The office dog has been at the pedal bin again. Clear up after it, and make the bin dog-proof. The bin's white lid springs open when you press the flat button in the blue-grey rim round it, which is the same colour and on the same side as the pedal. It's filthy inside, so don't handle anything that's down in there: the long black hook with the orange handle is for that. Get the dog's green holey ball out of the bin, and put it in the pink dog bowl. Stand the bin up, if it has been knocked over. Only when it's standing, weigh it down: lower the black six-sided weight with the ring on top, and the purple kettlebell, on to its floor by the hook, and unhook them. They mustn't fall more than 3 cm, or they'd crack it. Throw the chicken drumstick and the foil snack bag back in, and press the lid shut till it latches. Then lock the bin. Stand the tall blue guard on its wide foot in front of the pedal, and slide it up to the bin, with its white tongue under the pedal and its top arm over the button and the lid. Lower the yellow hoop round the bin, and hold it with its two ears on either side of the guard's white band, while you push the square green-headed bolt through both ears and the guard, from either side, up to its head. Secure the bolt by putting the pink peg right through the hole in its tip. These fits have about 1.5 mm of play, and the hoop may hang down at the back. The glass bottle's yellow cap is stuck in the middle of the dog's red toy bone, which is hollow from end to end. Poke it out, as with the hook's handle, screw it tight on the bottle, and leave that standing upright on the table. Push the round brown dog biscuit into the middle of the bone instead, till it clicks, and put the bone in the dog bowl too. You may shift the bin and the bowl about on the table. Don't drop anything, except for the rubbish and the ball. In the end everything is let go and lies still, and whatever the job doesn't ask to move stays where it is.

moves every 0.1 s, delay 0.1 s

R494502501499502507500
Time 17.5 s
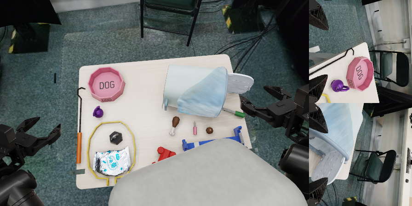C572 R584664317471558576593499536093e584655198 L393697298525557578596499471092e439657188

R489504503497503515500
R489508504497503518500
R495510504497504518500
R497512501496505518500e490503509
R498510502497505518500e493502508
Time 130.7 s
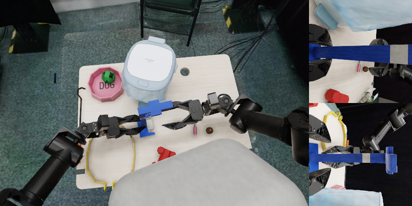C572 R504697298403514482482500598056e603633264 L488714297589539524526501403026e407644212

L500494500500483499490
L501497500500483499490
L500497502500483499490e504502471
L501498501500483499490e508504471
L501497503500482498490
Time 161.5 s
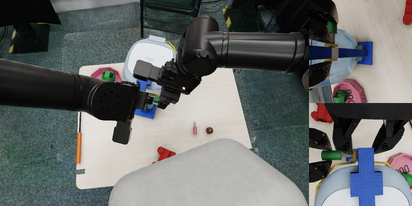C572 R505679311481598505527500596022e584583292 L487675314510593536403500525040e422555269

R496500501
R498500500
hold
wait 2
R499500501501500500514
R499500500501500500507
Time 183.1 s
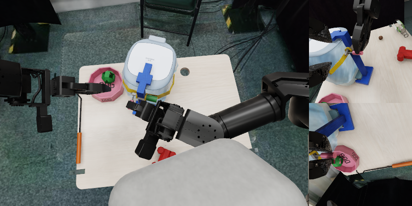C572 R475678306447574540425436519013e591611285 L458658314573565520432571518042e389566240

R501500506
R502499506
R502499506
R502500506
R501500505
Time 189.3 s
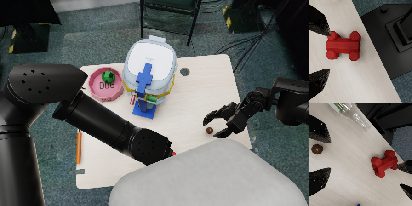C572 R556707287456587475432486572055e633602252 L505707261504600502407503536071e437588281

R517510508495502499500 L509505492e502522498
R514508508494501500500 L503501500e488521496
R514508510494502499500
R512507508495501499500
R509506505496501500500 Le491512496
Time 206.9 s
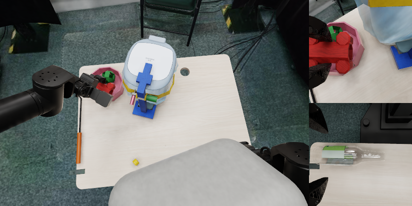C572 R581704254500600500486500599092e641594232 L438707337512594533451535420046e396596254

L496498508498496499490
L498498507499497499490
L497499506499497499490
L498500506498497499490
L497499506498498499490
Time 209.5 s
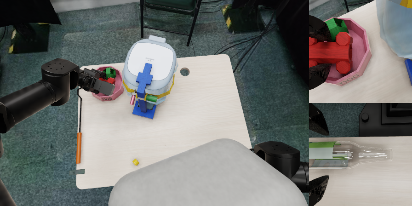C572 R581723255500600501489499599087e638605236 L436719347513594530461533414047e406604262

hold
hold
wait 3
L500503499500500500514
L501505499
L501506498
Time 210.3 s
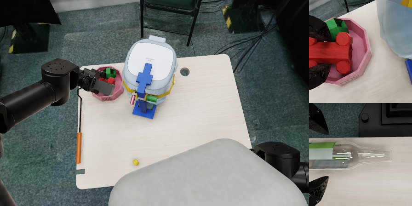C572 R581723255500600501489499599088e638605236 L436719347513594531462533414051e406604262

L503506498500500500496
L503507498500500500492
L503507497499500500493
L502504498
L502502498
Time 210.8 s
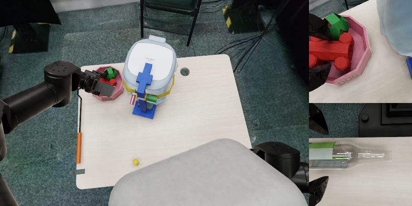C572 R581723255500600501489499599088e638605236 L436721347512594531462533414051e407606262

L502502498
L502502498
L502502498
L502502498
L502502498
L501501498
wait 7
L499494498
R501500499499500500500 L497487496
R500500499499500500460 L496480496
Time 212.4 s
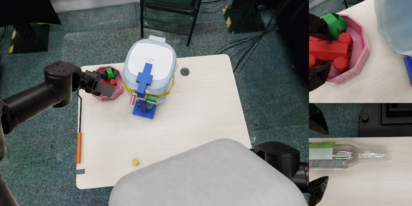C572 R581723255500600501489499599088e638605236 L437721346513595530462532414051e406606262

R500500499499500500460 L495476499
R500500499499500500460 L495469496502501500500
R500500500499500500460 L495464492503502501500
R500500500500500500460 L496474496
R500500500500500500460 L504485487505507501500
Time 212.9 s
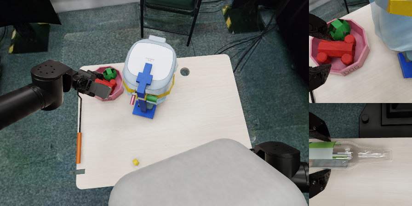C572 R582723254500600500489500599061e638605236 L435709340512595530460532414051e398598256

R500500500500500500460 L507491476508513503500
R496486501500500502490 L508496472508514503500
R493471502499500504490 L508499477507512503500
R490463503499500505490 L507499481507511503500
R493477504500500503490 L504498490504506501500
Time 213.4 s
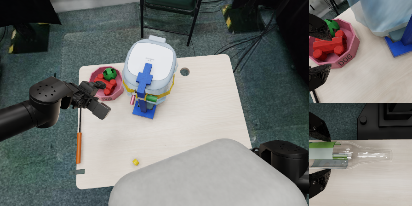C572 R581718254498600499489501599061e639601235 L438707330514592537443538427051e391595248

R486481505500500508490 L504499487505507502500
R477478506499500513490 L507498484508511503500
R482479510500500510490 L508501479506510502500
R478484513500500512490 L507501478507511503500
R470487511499500517490 L509501474509515504500
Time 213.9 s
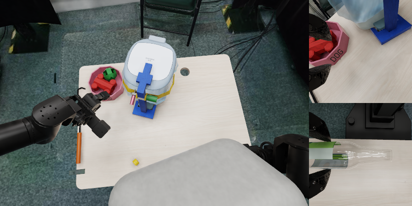C572 R573706256484599498489500599061e642591231 L442708321516589543430541441051e388595242

R470487514499501518490 L512504466508517504500
R472488515499502517490 L510504466509516504500
R470488515500501518490 L511504467509516504500
R470489514500501518490 L511505466508516504500
R470491513499501518490 L511504467509516504500
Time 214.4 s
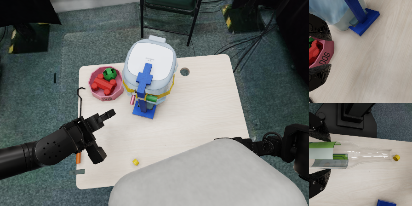C572 R555700261453588495489500599061e642587229 L448709306523583551414541471051e384596233

R467491512498500518490 L510504466509516504500
R467494512498500518490 L510505465508516504500
R467496511498500519490 L510504466508516504500
R468500509498501519490 L511504467509516504500
R468502509498501518490 L511505467509516504500e499502496
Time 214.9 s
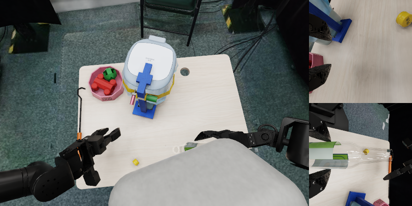C572 R538695267426567493489499599061e641595234 L455710290532576556407535505051e382598226

R467505510498500518490 L510505466508516504500e500503498
R467507511498500519490 L510506466508517505500
R467510510498500518490e476552509 L510505468509517505500
R468513508497500518490e471555505 L510506466508517505500
R466510510498501519490 L510505466508517504500
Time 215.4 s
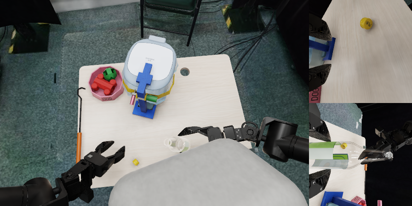C572 R522697271409540491489499599061e633615241 L462712273543570557411524538051e382600224

R467512510498501518490 L511505468509516504500
R467512511498500518490 L510505468509516505500
R470512510498500517490 L510505470508515504500
R480509508499501511490 L506504480505510503500
R489511504499501506490 L506503484504509502500
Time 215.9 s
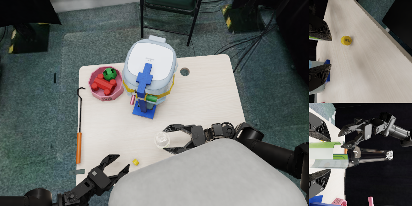C572 R504702276401506490490500599061e609642243 L468714256554566553425508566051e383604225

R495511503500500504490 L506502485505509502500
R494511502 L505503486504508502500
R495509502500500502490 L504503488503507502500
R497506503 L504501492503506501500
R498503502 L502501495502503501500
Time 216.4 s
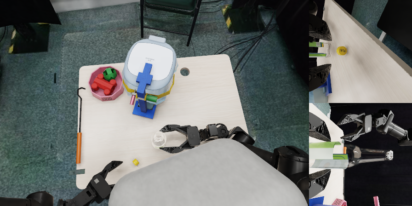C572 R501708277401501490490501599061e597649242 L471715249558564550434501575051e384605226

R499502501
R499503500e489506496
R498504500e487506496 L501499501
R499502501
R500502501
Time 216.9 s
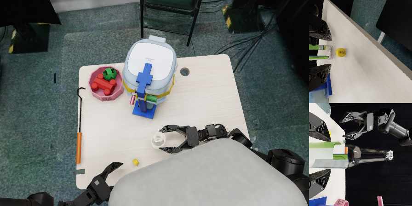C572 R501710277401501490490501599061e593652241 L471715248558564550435500576051e384606226

R499502501
R498502500
hold
hold
hold
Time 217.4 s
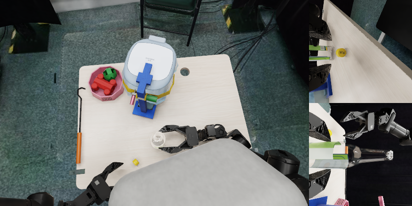C572 R501711277400501490490500600061e590653241 L471715248558564550435500576051e384606227

hold
L506510506
L512519511500501500500
L516520512500502499495
L515519510
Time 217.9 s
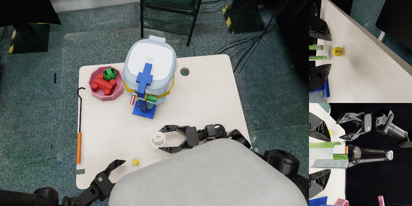C572 R501711277400500490490500600061e590653241 L473720251559564549436500577051e387610231

L511515506
L509511504
L506509503
L506509504
L504506502500500500460
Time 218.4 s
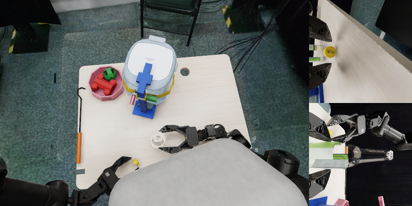C572 R501711277400500490490500600061e590653241 L477725254559564549437500577047e391616236

L502502501500500500460
L501500500500500500463
L500500500500500500474
L500500500500500500474
L500500500500500500474
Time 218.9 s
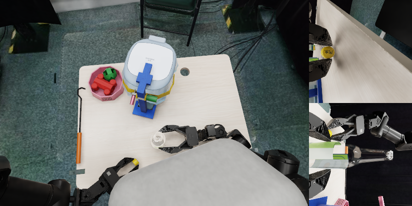C572 R501711277400500490490500600061e590653241 L478727255560564549437500577027e392616237

L498494501493496502490
L496488502486491504490
L496484504485490504490
L498484505485490503490
L496491506485490504490
L497495506485490504490
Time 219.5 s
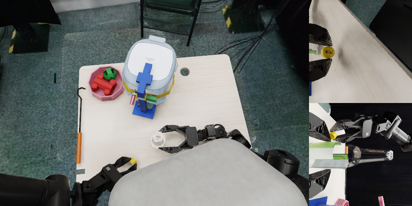C572 R501711277400500490490500600061e590653241 L476723256548578539425513565027e389607238

L497497506486491504490
L498497507486491503490
L499497507486491503490
L499498507486491504490
L498498507486491504490
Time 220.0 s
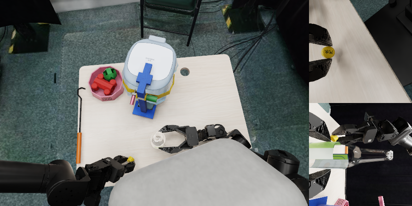C572 R501711277400500490490500600061e590653241 L473723256537590522414524545027e389601242

L498498508486491504490
L497499509486490504490
L497499508486490504490
L496500508486491504490
L496500508486491504490
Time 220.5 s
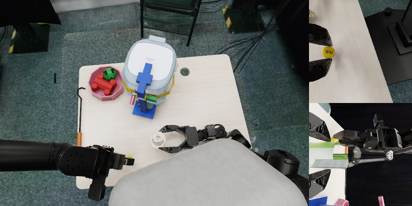C572 R501711277400500490490500600061e590653241 L471723257528596501406528521027e393598250

L496500509486491505490
L496500509485491505490
L496501509485491504490
L495501509486490504490
L495501508486490505490
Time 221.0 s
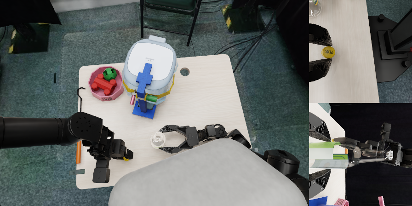C572 R501711277400500490490500600061e590653241 L469723259524595480403525500027e399597258

L495502506485491505490
L495502506485491505490
L494503506485490505490
L495504505485490505490
L494505504485491505490
